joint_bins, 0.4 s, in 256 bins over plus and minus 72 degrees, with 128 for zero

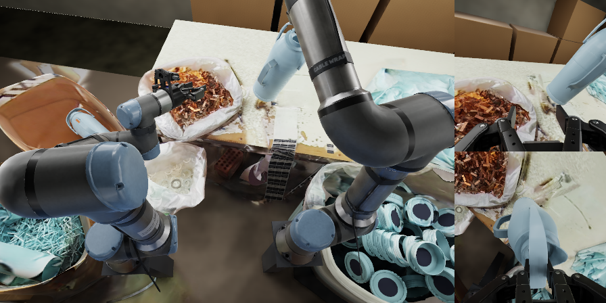R joints -75 -100 -58 -111 86 -19, 565 -309 472, 5 -7 -100, 56 -82 8, 26. L joints -86 -91 -138 18 50 4, 515 35 282, 70 -60 -39, -54 -80 26, 63. Camera -169 -45 998, 49 -2 -87, -4 -100 0

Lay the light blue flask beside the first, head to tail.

128 126 131 126 129 126 0 105 115 138 147 139 131 187
